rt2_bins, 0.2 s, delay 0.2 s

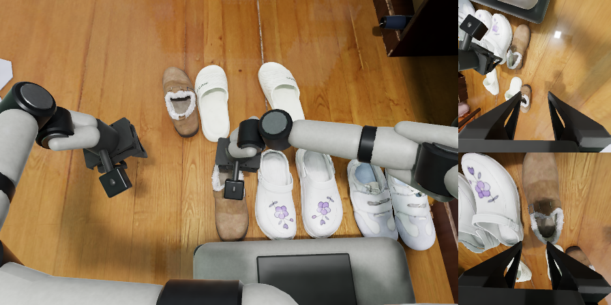R 383 119 156, 2 -5 -100, 18 98 -5, 44. L 357 348 294, 0 -33 -94, -32 89 -31, 48. Camera 75 167 977, 39 -3 -92, -5 -100 1

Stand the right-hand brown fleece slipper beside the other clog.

0 130 120 145 135 123 104 28 128 128 128 128 128 128 118
